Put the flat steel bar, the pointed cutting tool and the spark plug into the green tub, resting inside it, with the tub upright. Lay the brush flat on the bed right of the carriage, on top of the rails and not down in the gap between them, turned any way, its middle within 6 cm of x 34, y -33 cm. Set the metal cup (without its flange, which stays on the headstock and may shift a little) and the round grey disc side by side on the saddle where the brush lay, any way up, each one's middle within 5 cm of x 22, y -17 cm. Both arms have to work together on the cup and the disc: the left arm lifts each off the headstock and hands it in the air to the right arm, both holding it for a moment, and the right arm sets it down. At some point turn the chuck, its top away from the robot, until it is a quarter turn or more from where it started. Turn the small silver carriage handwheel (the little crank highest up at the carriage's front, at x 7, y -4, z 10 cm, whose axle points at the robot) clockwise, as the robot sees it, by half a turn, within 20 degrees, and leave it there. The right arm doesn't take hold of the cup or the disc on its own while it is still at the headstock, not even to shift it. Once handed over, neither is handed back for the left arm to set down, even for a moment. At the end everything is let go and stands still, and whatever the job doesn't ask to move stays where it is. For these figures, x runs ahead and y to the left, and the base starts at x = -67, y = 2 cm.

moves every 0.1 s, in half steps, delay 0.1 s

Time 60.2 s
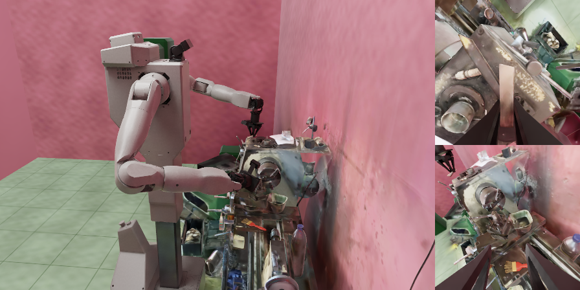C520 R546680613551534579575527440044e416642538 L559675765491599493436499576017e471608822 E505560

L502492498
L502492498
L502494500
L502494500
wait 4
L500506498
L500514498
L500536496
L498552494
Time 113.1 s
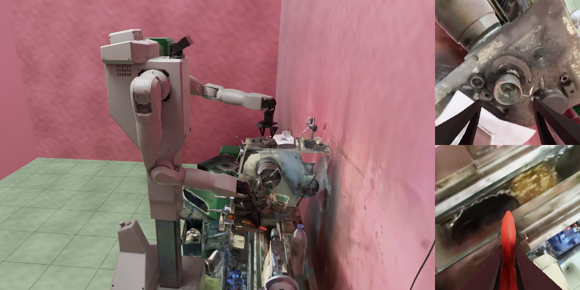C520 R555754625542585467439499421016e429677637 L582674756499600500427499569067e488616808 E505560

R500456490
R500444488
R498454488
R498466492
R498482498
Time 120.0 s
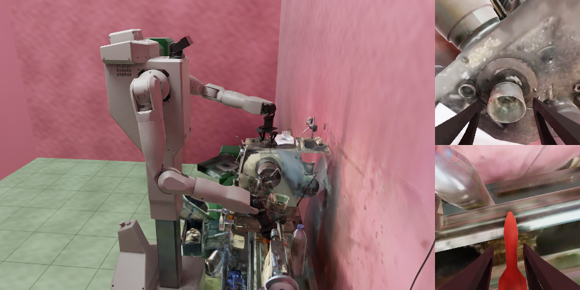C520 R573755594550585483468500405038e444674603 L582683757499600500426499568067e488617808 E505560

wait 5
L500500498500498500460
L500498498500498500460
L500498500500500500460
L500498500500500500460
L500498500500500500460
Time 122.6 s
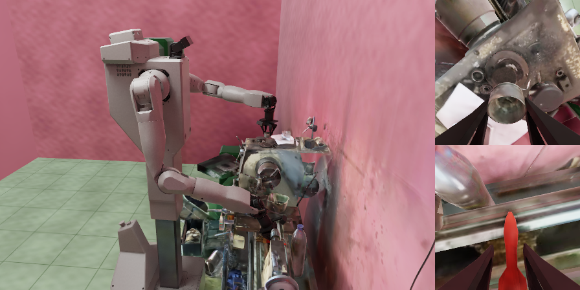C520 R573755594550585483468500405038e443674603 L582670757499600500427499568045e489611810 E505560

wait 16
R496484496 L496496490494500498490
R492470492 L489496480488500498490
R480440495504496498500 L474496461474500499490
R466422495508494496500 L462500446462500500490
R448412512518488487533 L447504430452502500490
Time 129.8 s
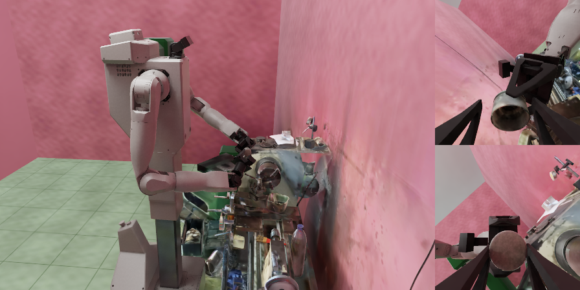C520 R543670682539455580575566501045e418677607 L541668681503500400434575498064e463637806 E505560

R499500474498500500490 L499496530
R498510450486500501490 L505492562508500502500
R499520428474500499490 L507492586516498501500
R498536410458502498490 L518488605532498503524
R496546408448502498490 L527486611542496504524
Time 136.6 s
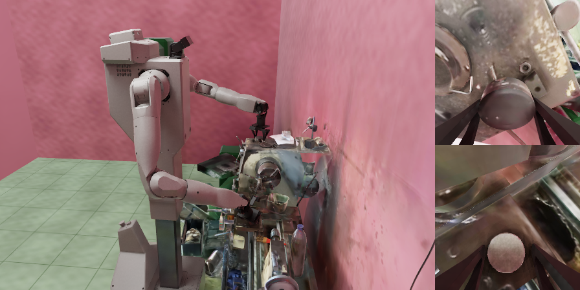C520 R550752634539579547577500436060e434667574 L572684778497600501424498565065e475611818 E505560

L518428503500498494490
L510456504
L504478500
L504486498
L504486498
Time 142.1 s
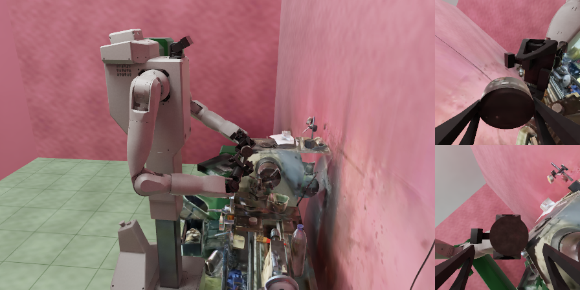C520 R540672674540454579575566501088e414677605 L541670682503502400434575499066e458643803 E505560

R518476551
R513484535
R507490524
R504494512498500500460
R504498506498500500460
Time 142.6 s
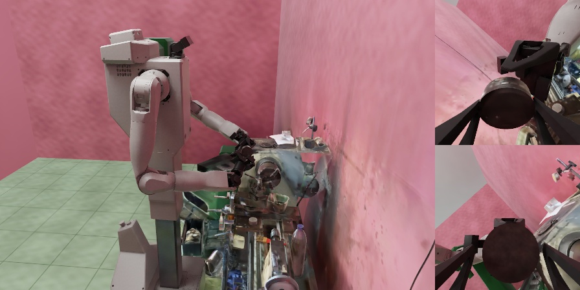C520 R542669683539453579575566502081e417678610 L541670682503502400434575499066e458643803 E505560

R504496502498500498460
R502494502500500498460
R502496504500500498460
R502496504500498498460
R500496502
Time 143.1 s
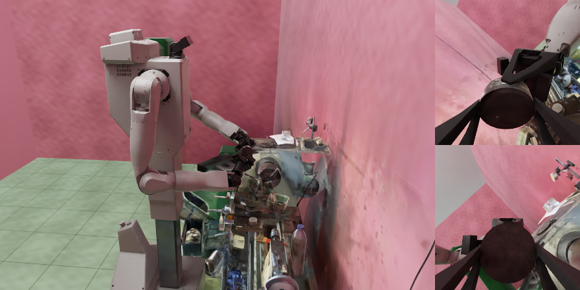C520 R543669683540454579575566501066e418678610 L542670682503502400434575499066e458643803 E505560

R500494502 L498496498
R498496502 L498496498
L498496498
R498496502 L498496498
R498496502 L498496498
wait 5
L498498500500500500521
L498498500500500500521
L500498500500500500518
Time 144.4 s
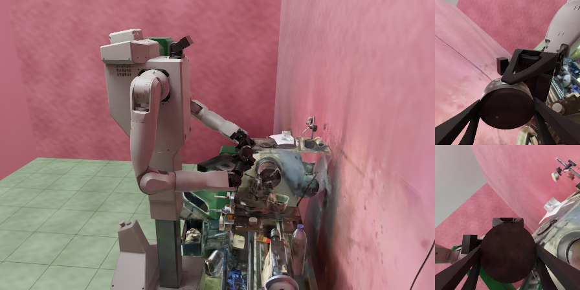C520 R542670684538454580576565501066e418678610 L541669682503501400434575499074e458643803 E505560

R506492496 L504506504
R504490494 L504508506
R504490494 L502506504
R502492496 L500504502
R501494484500502500490 L501502518
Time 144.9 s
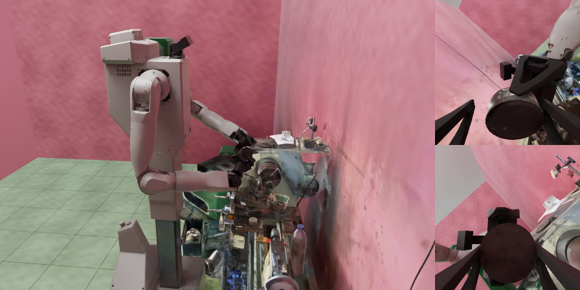C520 R542671684539455580575566501066e418678609 L541668681503500400434575498084e458643803 E505560

R499496472498502500490 L499500532
R494506446486500501490 L498498550
R493518426476500499490 L499496566
R488534406458502498490 L499498560
R484544403448502498490 L498502550
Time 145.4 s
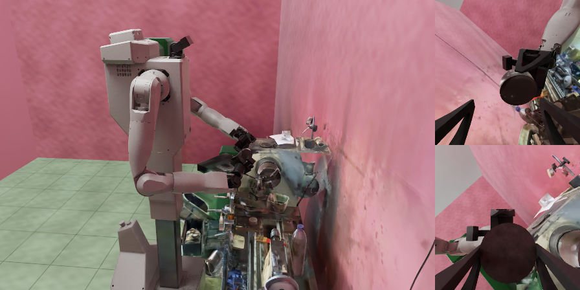C520 R541674672540467586575566490066e415675598 L541666692502500400435576498084e457638808 E505560

R472544405442498498490 L497504526
R472546405440498499490 L496502508
R474548401438500497490 L496502500
R474546399438500497490 L496502500
R476552405436500497490
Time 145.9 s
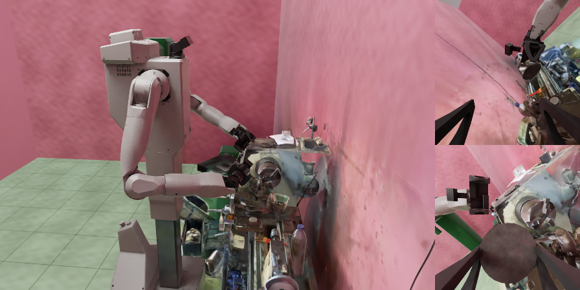C520 R536685653538507592575555464066e411668575 L542666695503501400435576499084e456635811 E505560

R476558413438500497490
R483570429440500497490e490462444
R486582447442500498490e496472464
R491592464444500498490 Le492506494
R491598472444498498490 Le492506494
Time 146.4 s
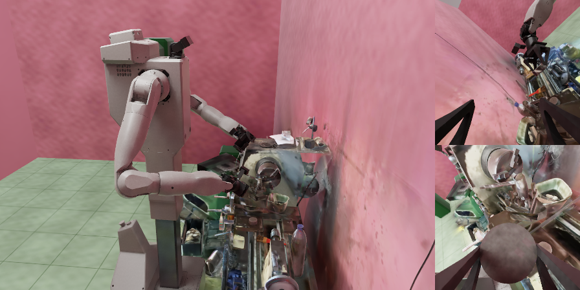C520 R530704635538554575576527441066e408659560 L541667695503501400435576499084e456635811 E505560

R505598474448500496490
R515596473452502494490
R523594485466502493490 L502496502
R526594499478502495490 L502496502
R528588511490502496490 L502496502
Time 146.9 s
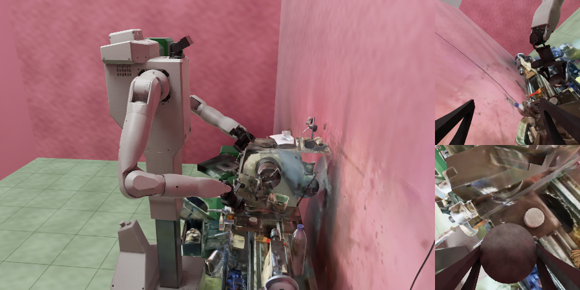C520 R528732632537579549577504437066e413660561 L541667695503501400434575499084e455636810 E505560

R533582513496502496490
R532560507
R532544501498502494490
R528524497498502494490
R524516493
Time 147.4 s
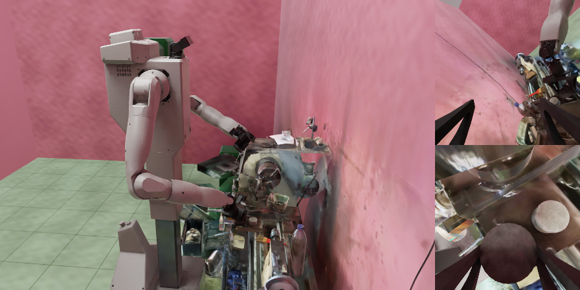C520 R531751635537580548577503437066e418666570 L541667695503501400434575499084e455636810 E505560

R518504495
R514500493
R512496494498500496519 Le494506494
R512496492498500496519 Le494506494
R512496492498500496516
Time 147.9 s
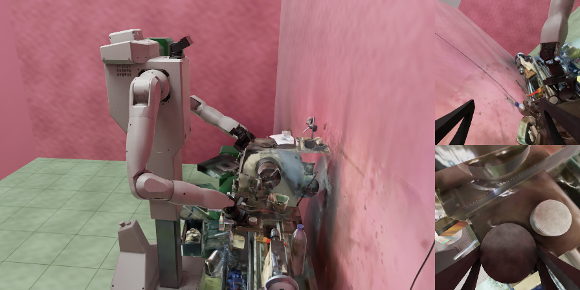C520 R533752636537579548577502437074e420666572 L542666696503501400435576499084e455636810 E505560

R506502490
R500504492
R498502496 L502496500
hold
hold
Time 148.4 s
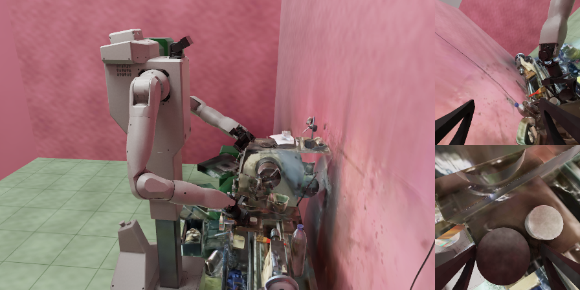C520 R534752635539579548577501437083e420666571 L541667695503501400434575499084e454637810 E505560

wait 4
R498488492500500500507
R493480486500500500507
R485456475
R476438461
R462422452
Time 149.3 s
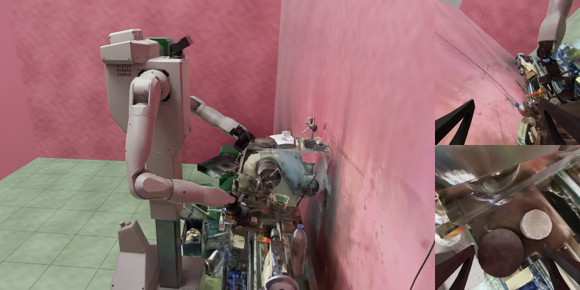C520 R534745633540578548577499437089e418664568 L541667695503500400434575499084e454637809 E505560

R456412454
R458416464
R461426474
R471446483
R476466489
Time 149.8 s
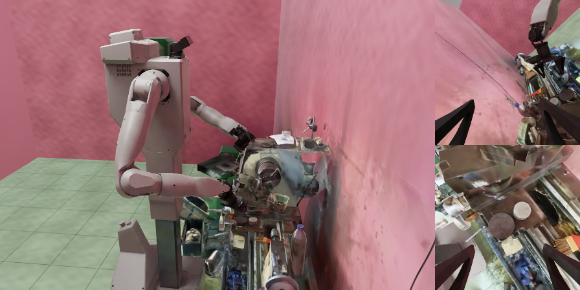C520 R527725624541578547577498436089e410655555 L541667695503500400434575499084e454637809 E505560

R486484497
R490496498
R494498502
R494498502
R494498502
R496498500
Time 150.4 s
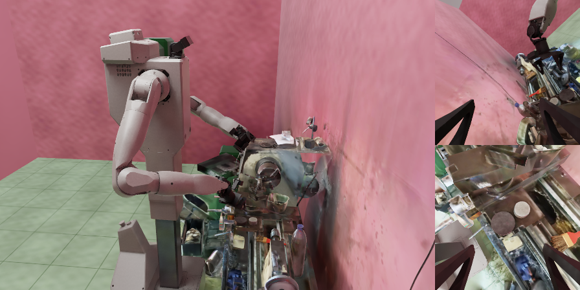C520 R526722623541578547577499436089e408653553 L541667695503500400434575499084e454637809 E505560

hold
hold
hold
hold
hold
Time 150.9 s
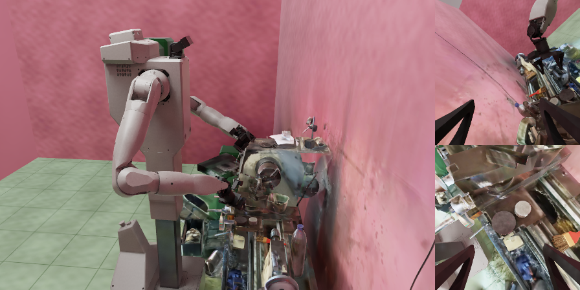C520 R525722623540578548577499436089e408653553 L541667695503500400434575499084e454637809 E505560

hold
hold
hold
hold
hold
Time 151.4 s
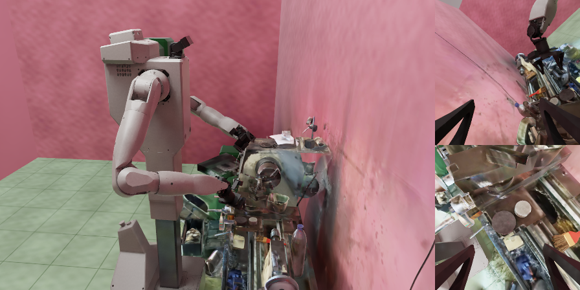C520 R525722623540578548577499436089e408653553 L541667695503500400434575499084e454637809 E505560

hold
hold
hold
hold
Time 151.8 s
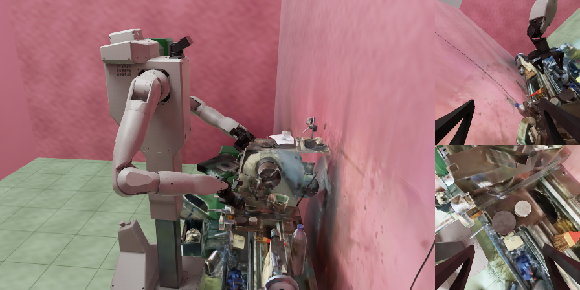C520 R525722623540578548577499436089e408653553 L541667695503500400434575499084e454637809 E505560

hold
hold
hold
hold
hold
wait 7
done
